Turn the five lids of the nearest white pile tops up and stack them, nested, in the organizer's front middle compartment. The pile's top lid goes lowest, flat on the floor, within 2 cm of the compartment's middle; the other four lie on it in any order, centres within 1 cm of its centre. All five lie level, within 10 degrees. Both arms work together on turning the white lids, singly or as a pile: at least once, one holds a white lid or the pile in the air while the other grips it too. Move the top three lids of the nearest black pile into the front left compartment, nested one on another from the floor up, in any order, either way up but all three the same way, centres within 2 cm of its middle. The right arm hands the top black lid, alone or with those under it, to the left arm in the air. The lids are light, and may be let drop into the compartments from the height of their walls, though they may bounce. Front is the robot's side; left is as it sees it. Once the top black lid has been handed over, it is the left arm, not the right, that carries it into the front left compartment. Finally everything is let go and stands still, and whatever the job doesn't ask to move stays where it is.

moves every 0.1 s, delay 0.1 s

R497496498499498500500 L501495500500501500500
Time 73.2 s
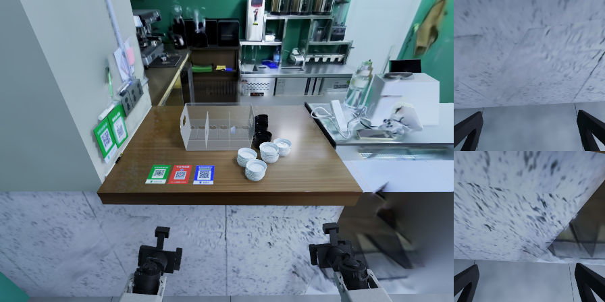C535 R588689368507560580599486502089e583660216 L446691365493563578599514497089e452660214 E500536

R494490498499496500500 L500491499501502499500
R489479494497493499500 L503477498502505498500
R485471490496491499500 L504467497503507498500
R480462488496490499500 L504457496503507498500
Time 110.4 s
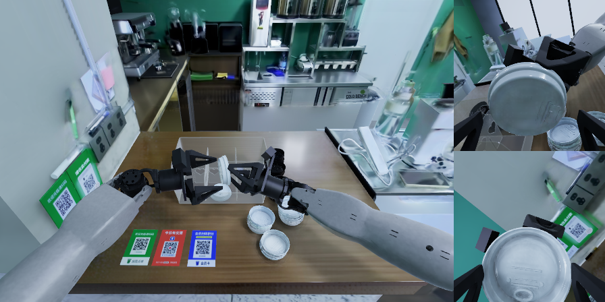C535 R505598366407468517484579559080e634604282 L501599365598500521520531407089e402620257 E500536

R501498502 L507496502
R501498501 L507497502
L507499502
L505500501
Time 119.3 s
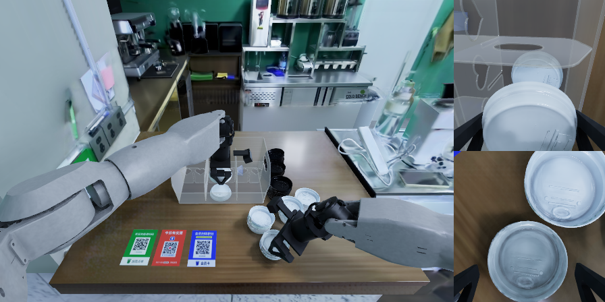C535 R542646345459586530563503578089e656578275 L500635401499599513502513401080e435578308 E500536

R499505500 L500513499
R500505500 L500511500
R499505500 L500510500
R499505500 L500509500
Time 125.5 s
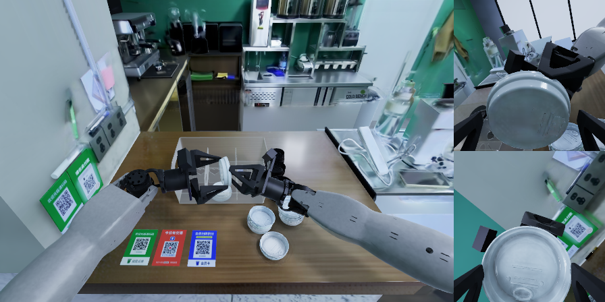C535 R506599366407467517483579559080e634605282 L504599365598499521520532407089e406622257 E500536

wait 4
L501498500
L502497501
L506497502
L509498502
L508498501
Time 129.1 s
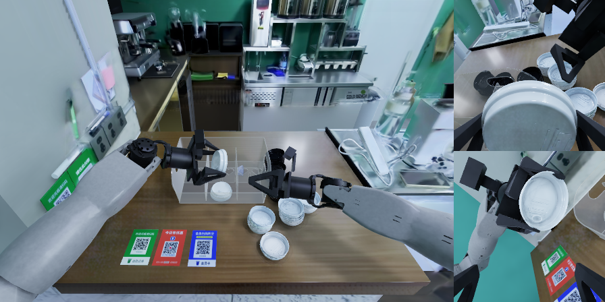C535 R522605361401499517511574567089e650594273 L503601379590535525514530406080e406610272 E500536

R520524482502500487500 L501502522497499513500
R521522483503500487500 L501505523497499513500
R524523485503501486500 L501504523498498513500
R524524484503500485500 L500504524498498515500
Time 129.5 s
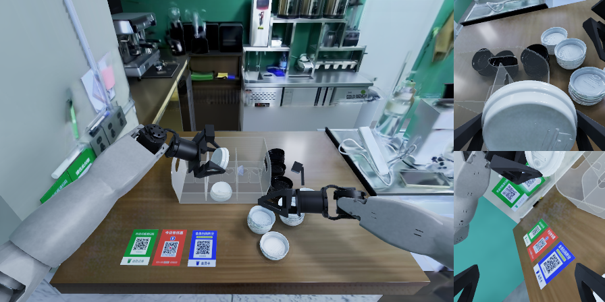C535 R529616353403517517524568569089e657590267 L503606386582553524510527404080e409604281 E500536

R518519486502500487500 L500502520499499512500
R518518488503500486500 L501505519498499513500
R519520486504500483500 L500510518496498517500
R512510490503500489500e507496490 L501508512497498512500
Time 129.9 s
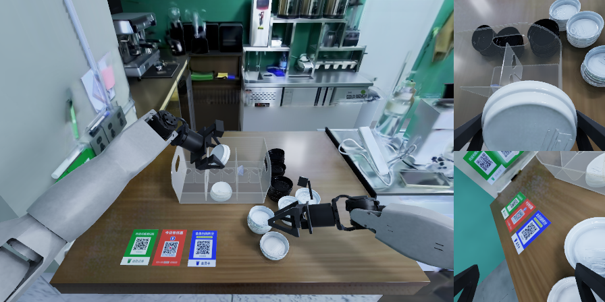C535 R538628347410540519540557572089e662586262 L501612395565572523507524403080e414596290 E500536

R512510491503500488500e506497491 L504501510499499511500
R514515490504500484500 L500507509498499516500
R513521485503499480500 L498511508496498520500
R512516489504500480500 L503507505496498519500e518482518
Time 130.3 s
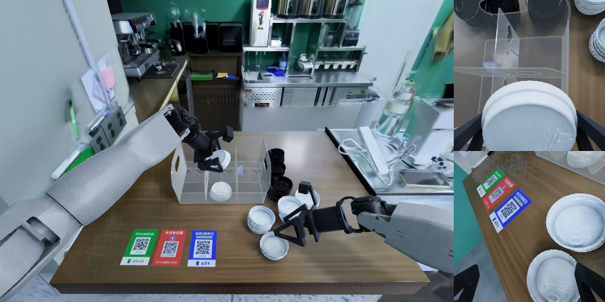C535 R543633344419555521550545574089e664584260 L501617398550584521505521402080e418590295 E500536

R509510494505500481500 L504505503497498519500e519482517
R505504496505499482500 L504506502497498519500
R502504498504499481500 L502506501496498519500
R498503499504499481500 L501502504497498519500
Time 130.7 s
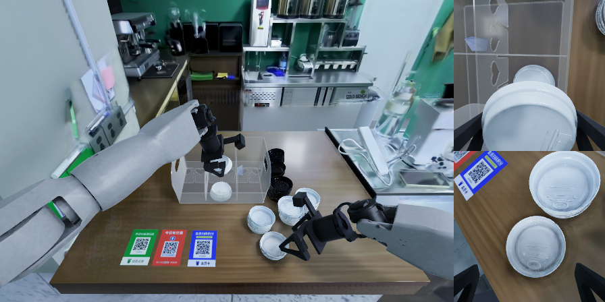C535 R548640342439575525561524576089e664583260 L501622397524596516502516401080e425583302 E500536

R492505499504499483500 L502500505498498517500
R490506501504499485500 L503500504498499514500
R492504500502499491500e491490519 L503499503499499507500
R492503500500498497500e495484515 L502500503
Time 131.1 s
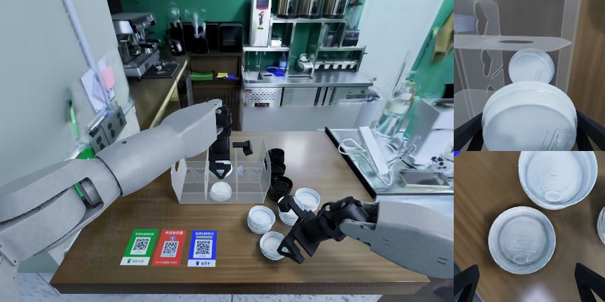C535 R547644342458586530564505577089e660584267 L501625398502599512501512401080e432577307 E500536

R495499505e498484512 L500502501
R496496510 L498503501500500501500e500493501
R496500508502501500500 L499504501e500493502
R496503503 L498503501
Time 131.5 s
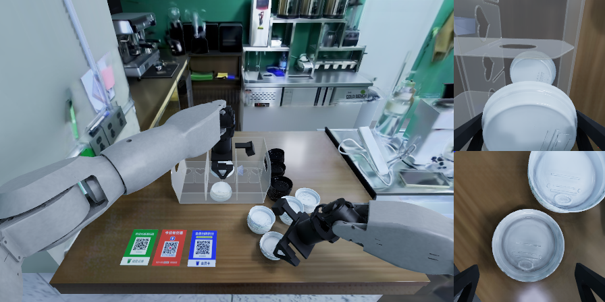C535 R545645342459586529563503578089e659580271 L502627398500599512501512401080e433576308 E500536

R497504501e497492507 L498501502
R497506501e497491507 L499501502
R499502503
R498491508
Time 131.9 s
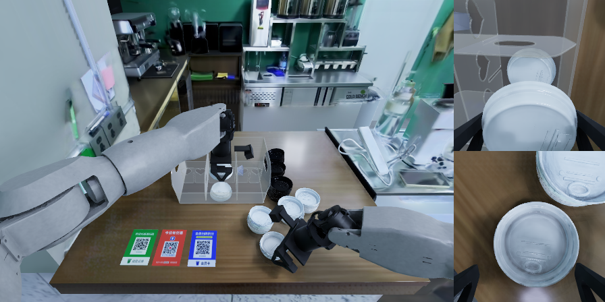C535 R544650340460587527563505578089e658579273 L501628399499599512501512401080e433575308 E500536

R499494504
R500498501
hold
hold
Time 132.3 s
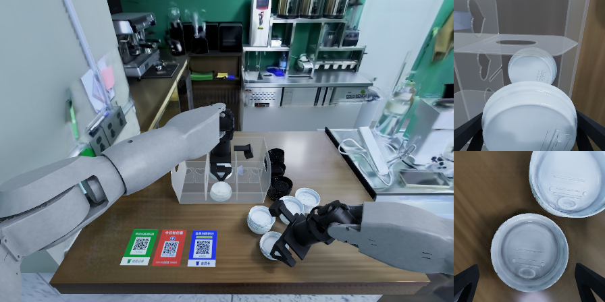C535 R543647342459587529563504577089e658579273 L500628399499599512502512401080e433576308 E500536

R499501501 L500507501
R498503502 L500514501
R497506503 L501523501
R496507503 L502526499
R496506502 L503524499
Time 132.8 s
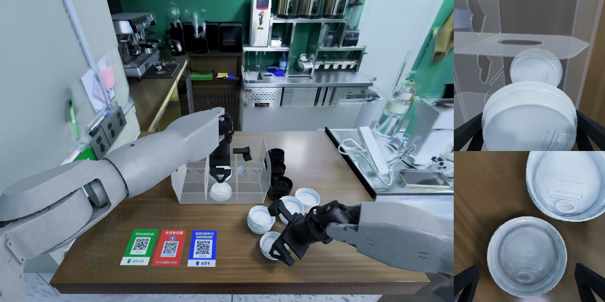C535 R543648344459586530563503577089e657579274 L500633401499599513502513401080e434578308 E500536

R497504501 L503516499
R498504501 L502512499
R498504501 L502510499
R498504501 L501510500
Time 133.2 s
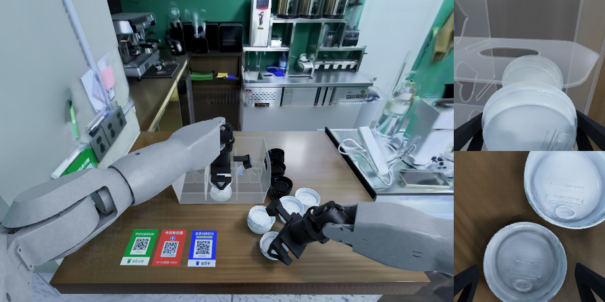C535 R542650345459586530563503577089e656580275 L500640400499599512502512401080e436581307 E500536

R498503500 L501509500
R499503500 L502509499
R499502500 L502506498
R498502501 L502506499
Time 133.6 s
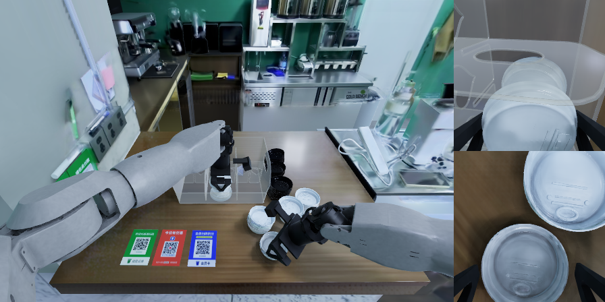C535 R542651345460586530563503577089e655581276 L500643401499599513502513401080e437583307 E500536

R498503501 L502507499
R499502500 L501505499
L502503498
hold
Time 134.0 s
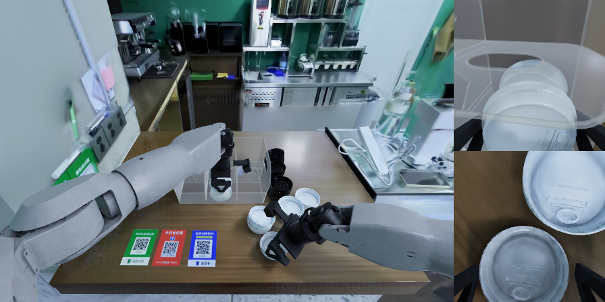C535 R541651346460586531563502577089e655581276 L500645401499599513502513401080e437584307 E500536

hold
hold
hold
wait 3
R500499500500500499495 L500499500500500500514
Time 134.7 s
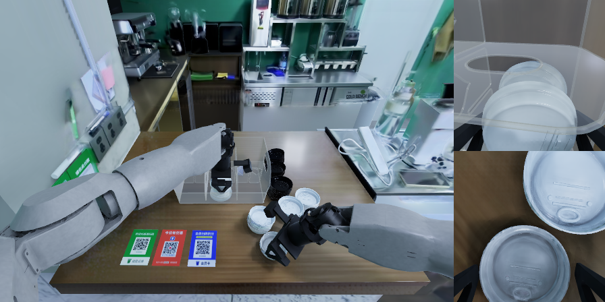C535 R541652346460586530564503577089e655581276 L501645401499599512502512401080e437584307 E500536

R500499500500500499495 L500499500500500500505
R499499500500499500492
R500499500500500500492
R501499501500500500492
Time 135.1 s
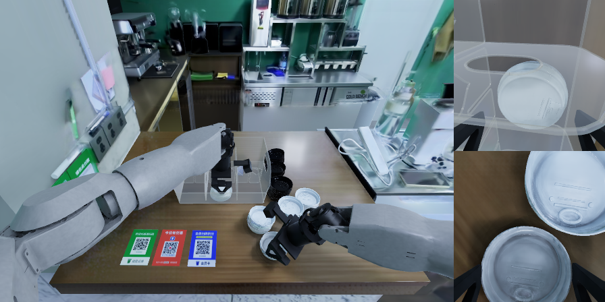C535 R541652346460586531563502578081e655581276 L501645401499599512502512401085e437584307 E500536

R501498500500500500492
R501498501500500500495
R500499500500500500495
R500492502500500500506 L500494501
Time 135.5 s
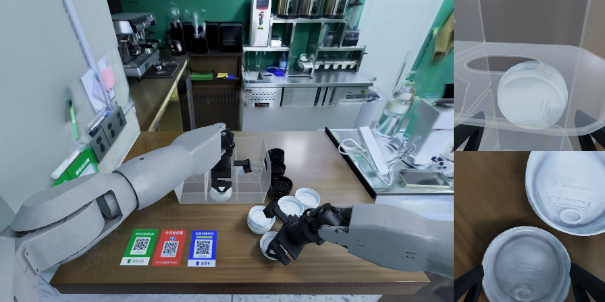C535 R541652346460586530563502578080e655581276 L501645401499599512502512401085e437584307 E500536

R501484503 L500489502
R501466502499500502500 L500476501500500499500
R500449503500500504500 L500466499500501498500
R496441507500500511500 L500452498503502491500
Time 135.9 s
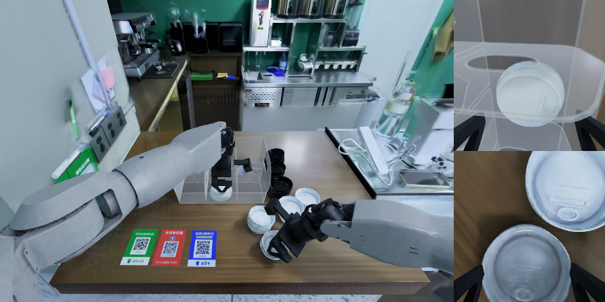C535 R541646345459587528563505577080e655579276 L501642400500599511501511401085e436583307 E500536

R493446507498500516500 L498445499505501485500
R488459510496501518500 L492453493504501482500
R483468513496501519500 L491465489504501482500
R477475515496500519500e495495508 L492479478504502482506
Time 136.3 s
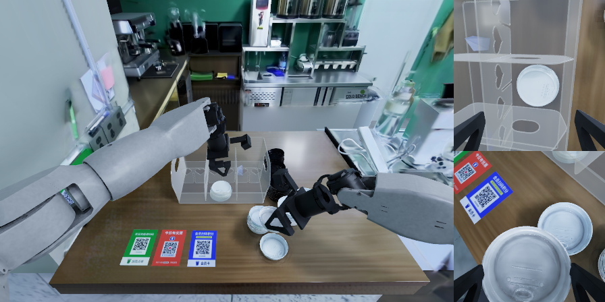C535 R536624349440575526560522577080e658574274 L503620399523596517502517402085e426580303 E500536

R475478516496500519500e492498510 L493488469503503482506
R485486510497500511500 L493499476500502489500
R484482513498500512500 L491499477501501490500
R478480514497500517500 L496489473504501485500
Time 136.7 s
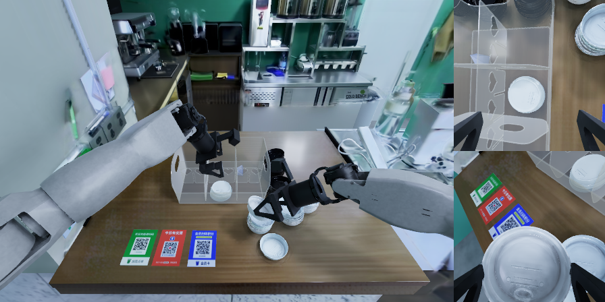C535 R528618353424562521553540575080e656575277 L501615390544588520504521402089e413587294 E500536

R485487512498501512500 L498487476502502488500
R484491508497500512500 L491497479502501490500
R479487510495499517500 L493494475503502485500e482524469
R477485514495500520500 L498489467503504480500e481529464
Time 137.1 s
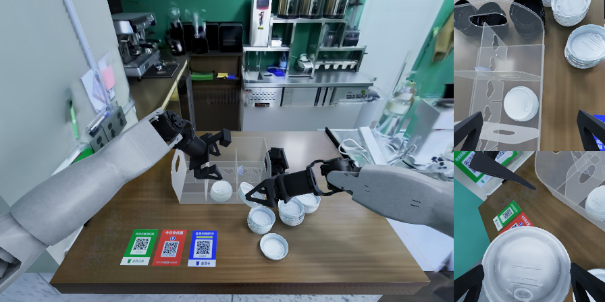C535 R521611358413545519543552573080e653577279 L501609383560576524506525403089e406594285 E500536

R478485514496500520500 L495493470503503480500e482527462
R480487510496500520500 L495495472503502479500e483526462
R482490510495500519500 L495494474503502479500e486525462
R484491508495500519500 L497494477504503478500e491524465
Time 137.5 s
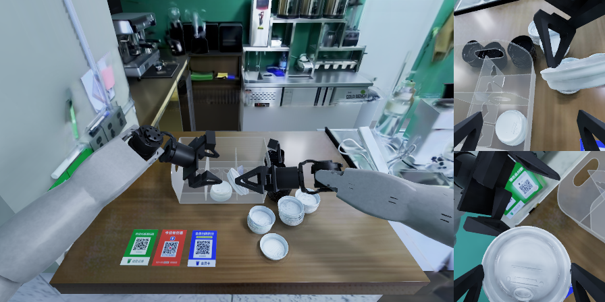C535 R513604363403519517526567570080e647584283 L501603373579555525510529405089e400604273 E500536

R486491508495500520500e482528501 L497496480504503478500
R489493506495500520500e482531498 L498499483503503479500
R490498504494500520500 L499500486503503481500
R492502501494500519500 L500499491503503482500
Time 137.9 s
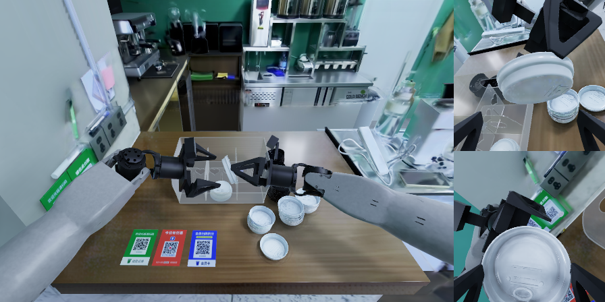C535 R509598367402492516504575566080e641594283 L500600367593527524515531406089e399613262 E500536

R493499501495500519500 L501498495503502481500
R496498501496500515500 L504500499502502485500
R497499501497500510500 L506500500501501490500
R499499500499500505500 L508500501501501496500
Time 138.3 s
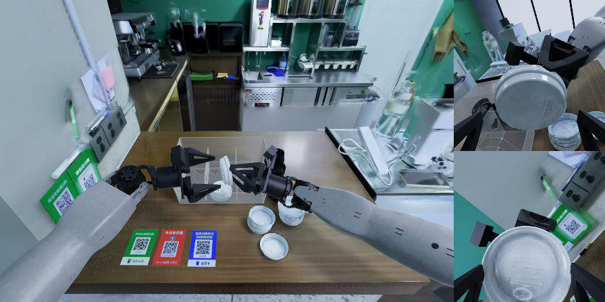C535 R506599367406471517486579560080e635602282 L500599365598503522520531407089e402620257 E500536

R500497501 L509499500
R501497501 L508496502
R501497502 L507496503
R501498501 L506497502
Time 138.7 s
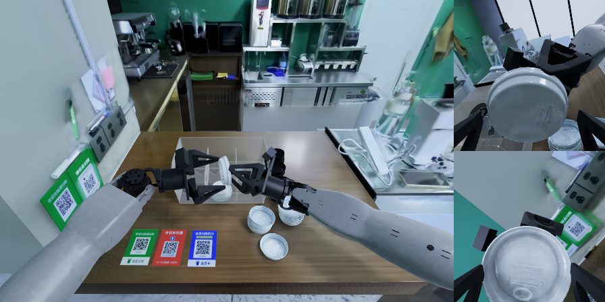C535 R506598367407468517484579559080e634604282 L503599365598500521520531407089e405622257 E500536

R501497501e499503497 L506498502
R501497500e499503497 L504499501
L502499500
R499503498
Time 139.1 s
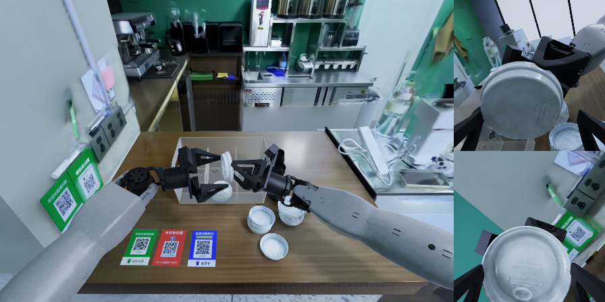C535 R507596368407467518483578560080e634604282 L505598366598500521520532407089e406622258 E500536

hold
R500498500
R500497500
R500498500
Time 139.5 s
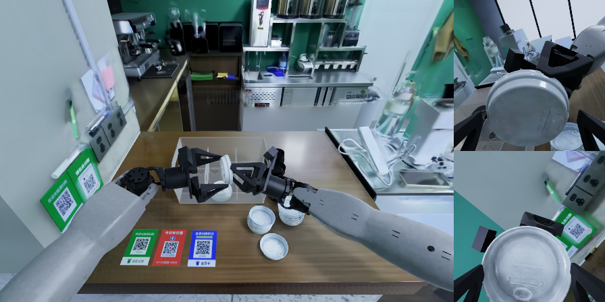C535 R507598367407467517483579560080e634604282 L505598366598500521520532407089e406622258 E500536

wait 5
L502498501
L503497502
L506496503
L510496503
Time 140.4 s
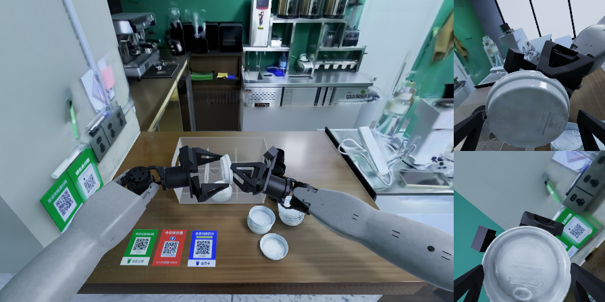C535 R507598367407467517483579560080e634604282 L505598366598501521520532407089e407622259 E500536

L510497502
L508498501
L503499502500499499495
L501499501500499500495
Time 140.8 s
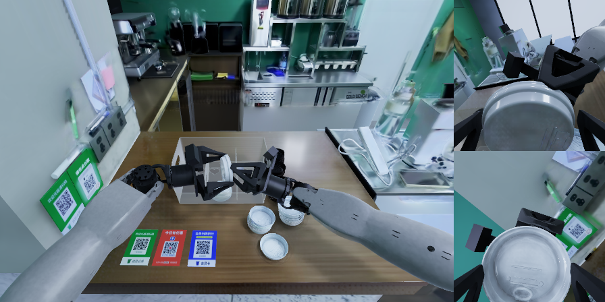C535 R507598367407467517483579560080e634604282 L508597367598500521520532408089e408622260 E500536

L500500500500500500492
L500499500500500500492
L500499500499500500492
L500499500500500499492
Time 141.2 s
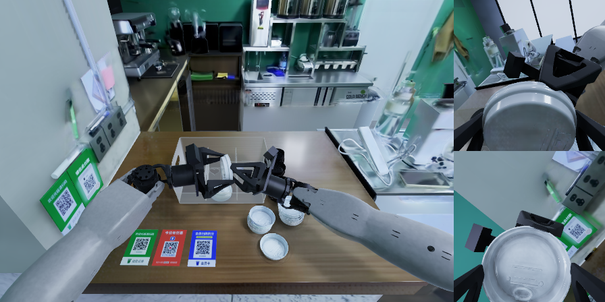C535 R507598367407467517483579560080e634604282 L509597367598500522520532408080e409622260 E500536

L500499500500500500495
L500499500500500500495
R500499500500501500514 L500498501500500500506
R500499500500500500510
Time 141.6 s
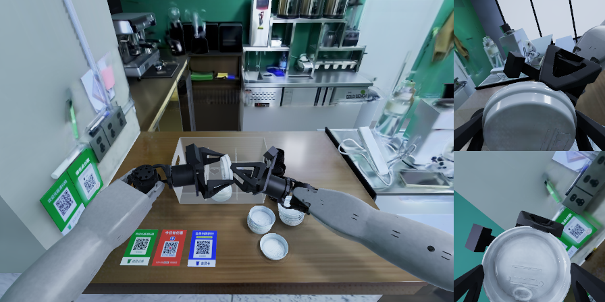C535 R507598367407467517483579560081e634604282 L509597367598500522520532408080e409622260 E500536

R500499501500500500507
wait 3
R504499501 L497499499
R507499501 L494499498
R510499502 L490499498
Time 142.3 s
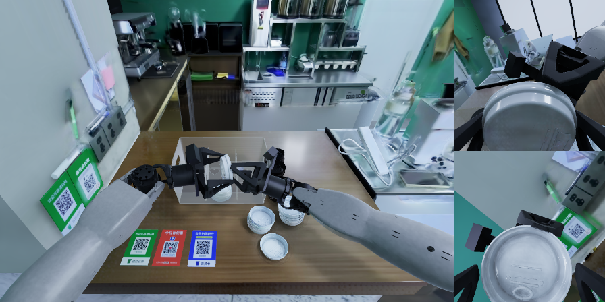C535 R507598367407467517483579559089e634604281 L509598367598500522520532408080e408622260 E500536

R513499503 L488499498
R513499501501501494500 L491500504499499505500
R512500498502501489500 L494499510498499510500
R519504490504500484500 L496497518497498516500
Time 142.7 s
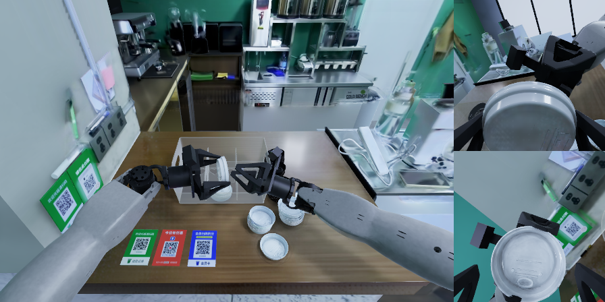C535 R511600368406472518488580559089e638603280 L506599367597505522519531407080e407621261 E500536

R523505483505499482500 L496492526497497519500
R527512483504500482500e529483481 L496493528498498518500
R528516484504501484500e526487479 L496493527499498515500
R523518484503501488500 L497495524498498512500
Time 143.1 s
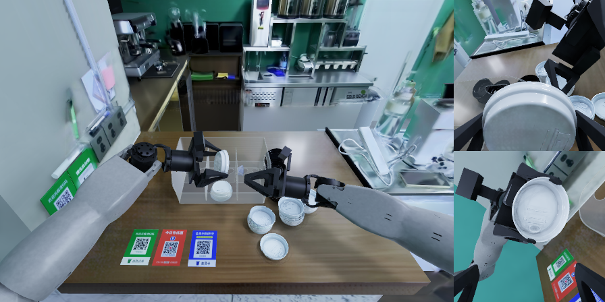C535 R519603362402495517507575565089e647595275 L504600377592530524515530406080e406612270 E500536

R520525481502500488500 L499498521498499512500
R520527482502500487500 L500502521498499513500
R522525483502500486500 L499503523498498513500
R524525484503500485500 L499504523498498514500
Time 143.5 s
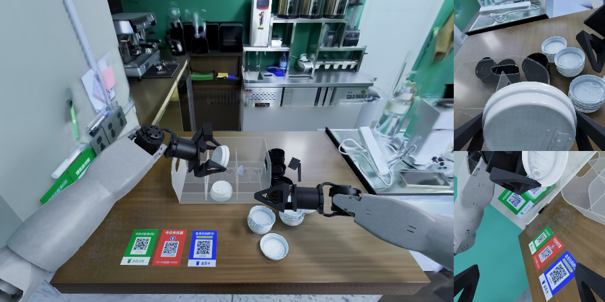C535 R526613355402512517520570568089e655592269 L503603385585548524511529405080e408605279 E500536

R524525484503500484500 L499503524498498515500
R518519486502500487500 L500502520498499512500
R518517487503500486500e511493486 L500504518498498513500
R519521486505500483500e511493485 L498510518497498517500
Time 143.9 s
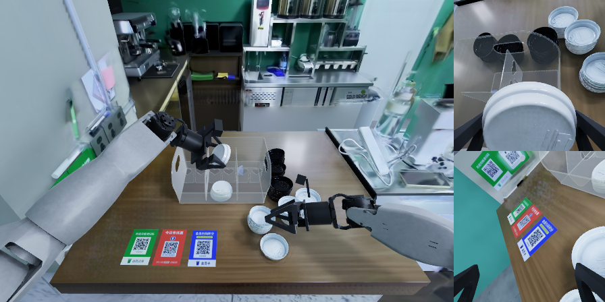C535 R535625349407532517534562570089e661588263 L503607393573564524508527404080e413598288 E500536

R513514489503500489500 L500507512498499512500
R513516488501500488500 L502501510499499511500
R515521488503501483500 L499507509497498516500
R513519488504500481500 L498512507496497520500
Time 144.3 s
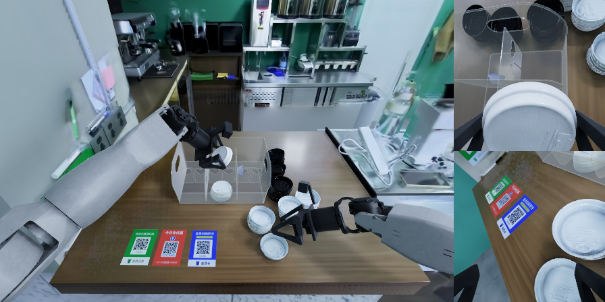C535 R540632345415549520546550573089e663586260 L502613397557579522505523403080e417592294 E500536

R512515489504499481500 L502507505497498519500
R509510494505500480500 L503504503497498519500
R506506496505500481500 L502503503497498519500
R502504497505499481500 L500502503497498519500e522480517
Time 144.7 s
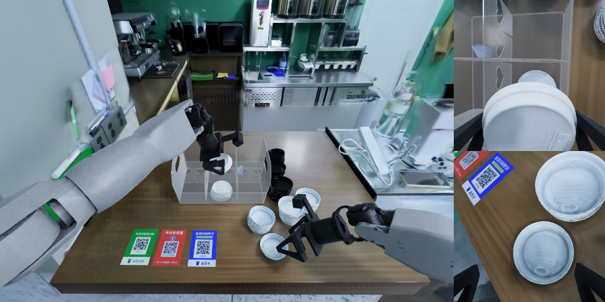C535 R546641341433571524559530575089e664584260 L501620398531593517502517402080e423584301 E500536

R499504499504499481500 L500502504497498519500e524479517
R493504500504498483500 L503503503497498517500
R491506503504499485500 L504503502498499514500
R493504501502499491500e491491519 L503498503500499507500
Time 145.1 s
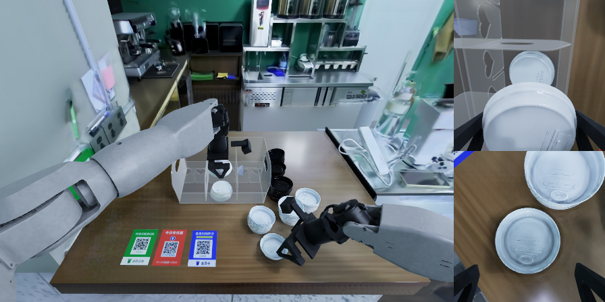C535 R547644342455584529564508576089e661584265 L501625398505599512501512401080e431578306 E500536

R492503500500499497500e495486515 L501498503
R496499505 L497501502500499501500
R498497510 L497503502e500493501
R497501506502500499500 L499503501e500493502
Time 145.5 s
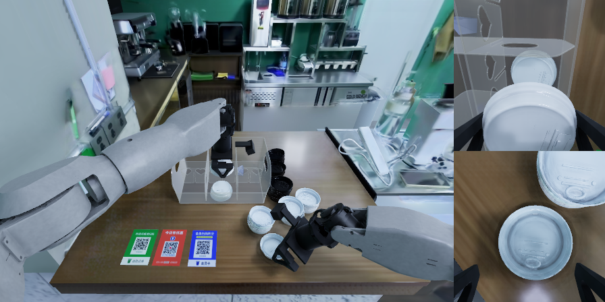C535 R544646341459586529563504577089e658582271 L502626399501599512501512401080e434576308 E500536

R497503503e497489509
R497504502e497488509 L498500501
R498500506 L498501502
R498494509 L499501502
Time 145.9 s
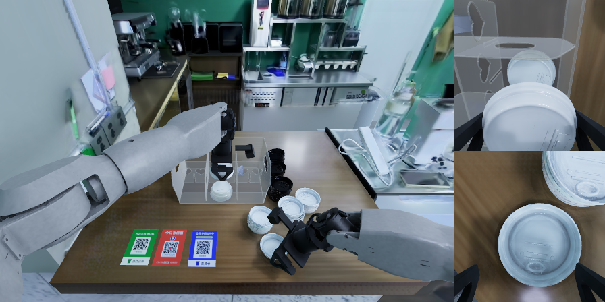C535 R543650341460587528563504578089e657581273 L501628399499599512501512401080e434575308 E500536

R500498504
R500498502 L499498501
L500497500
L500497500
L500498500
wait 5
R500501501 L500507501
R499504501 L500515501
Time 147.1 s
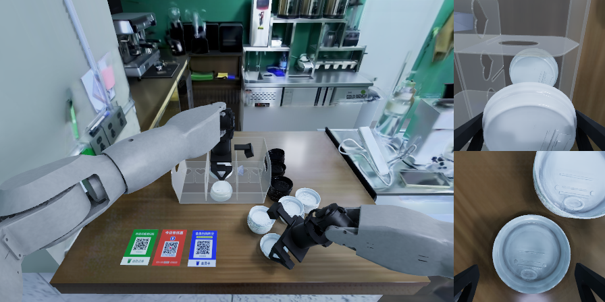C535 R543649342460587529563503578089e657581273 L501628400500599513501513401080e434575308 E500536

R498507502 L499524500
R497508502 L500528499
R497508502 L501525499
R498505501 L501517499
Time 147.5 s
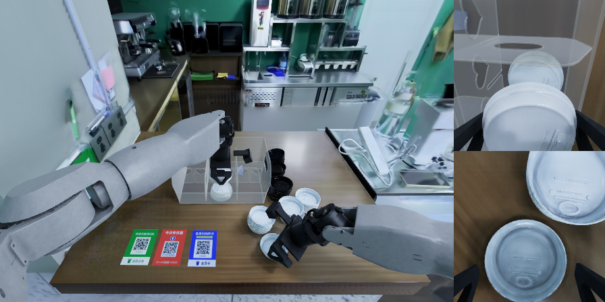C535 R542651345460586531564501577089e656581274 L500637401500599513502513401080e435579307 E500536

R498505500 L501513499
R498505499 L501512499
R498505499 L500511500
R498504499 L500509500
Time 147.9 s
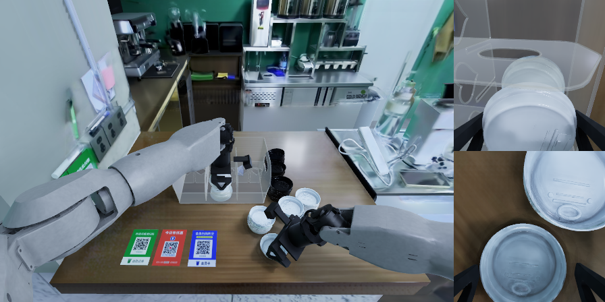C535 R542652345460586531564501577089e655582275 L500640401500599513502513401080e436582307 E500536

R498503500 L500509499
R499502499 L501507499
R499502499 L501507499
R498503499 L501507499
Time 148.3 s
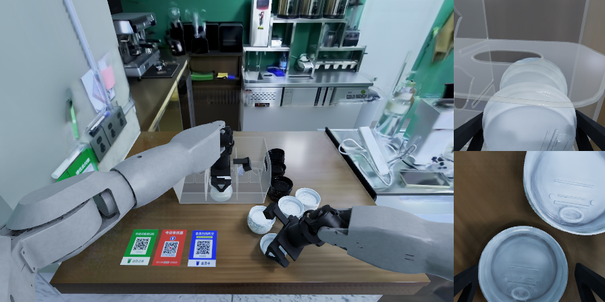C535 R541653346460586531564501577089e654582276 L500643401500599513502513401080e437583307 E500536

R498503499 L501506499
R499502498 L500504499
R500501498
hold
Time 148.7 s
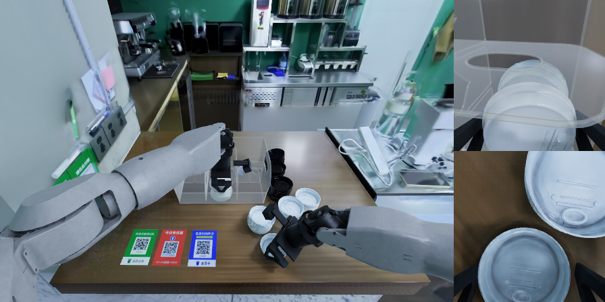C535 R541654346460586531563502577089e654583276 L500645401500599513502513401080e437584307 E500536

hold
hold
hold
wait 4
R500498500500500500495 L500499500499500501514
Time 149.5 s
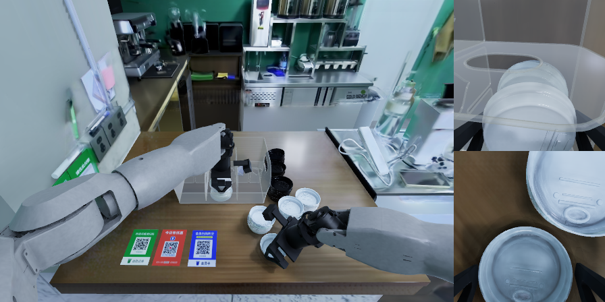C535 R541654345460586531563502577089e654583276 L500645401500599513502513401080e437584307 E500536

R500499500499500500495 L500499500499500501505
R500499500499500500492 L501497500
R500498501500500500492 L500498500
R501498501500500500492
